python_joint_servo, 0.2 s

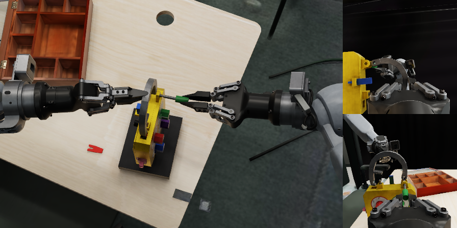R joints -11 68 -31 69 40 -6 -66, 464 157 192, -20 95 -25, 98 19 -5, 13. L joints 120 3 -47 -100 -133 30 55, 407 221 274, 44 -90 2, -6 0 100, 13. Camera 108 33 1015, 35 15 -92, 40 -92 0
right.servo_j([-0.190, 1.189, -0.547, 1.212, 0.702, -0.105, -1.159])
right.gripper.move(0.013)
left.servo_j([2.098, 0.055, -0.822, -1.746, -2.325, 0.532, 0.963])
left.gripper.move(0.013)

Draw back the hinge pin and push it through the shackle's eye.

right.gripper.move(0.000)
left.servo_j([2.116, 0.075, -0.815, -1.740, -2.330, 0.514, 0.980])
left.gripper.move(0.000)
